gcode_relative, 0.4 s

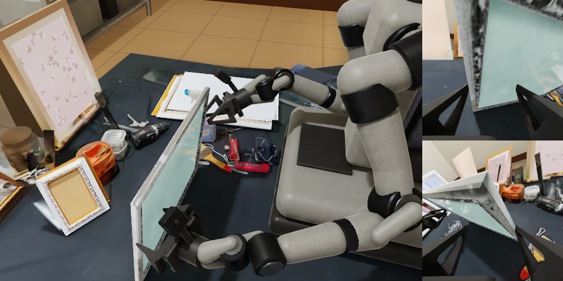R 430 53 265, 74 58 -34, 45 -81 -38, 90. L 437 427 219, 95 -28 -17, -25 -95 16, 90. Camera 199 784 814, 22 -73 -64, -96 -29 0

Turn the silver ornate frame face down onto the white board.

T1 G91 G1 X-11.9 Y-6.0 Z-1.7 A-0.7 B-1.5 C-0.5 S89.1
T2 G91 G1 X-11.8 Y6.7 Z-1.5 A0.2 B-1.7 C0.8 S89.0
